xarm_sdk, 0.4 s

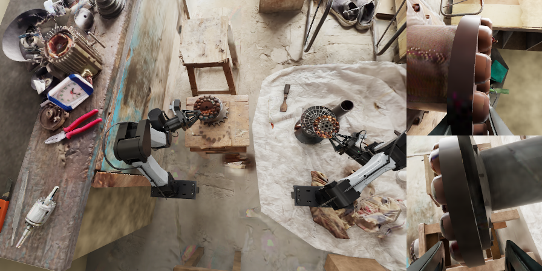R 305 -467 -217, 71 69 -13, -16 -2 -99, 50. L 331 201 85, 44 -88 -14, 7 -12 99, 24. Camera 2 1 945, 25 19 -95, 5 -98 -18
right.set_servo_cartesian([304.8, -466.5, -217.4, -97.4, 5.8, -46.5])
right.set_gripper_position(433)
left.set_servo_cartesian([331.2, 200.7, 85.1, 98.0, 0.6, 26.7])
left.set_gripper_position(212)

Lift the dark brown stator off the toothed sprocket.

right.set_servo_cartesian([316.6, -479.1, -211.9, -98.3, 1.4, -46.7])
right.set_gripper_position(432)
left.set_gripper_position(0)
